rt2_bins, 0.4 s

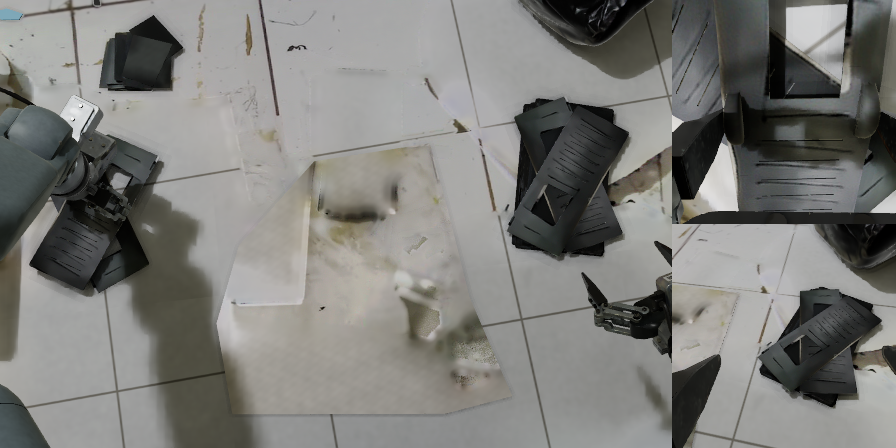R 293 -330 219, 78 22 -58, 28 -96 1, 101. L 491 364 23, 0 1 -100, -54 -84 -1, 88. Camera 139 45 1331, 21 -2 -98, -11 -99 0

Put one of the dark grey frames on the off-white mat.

0 128 128 128 128 128 128 0 129 128 140 128 128 128 64
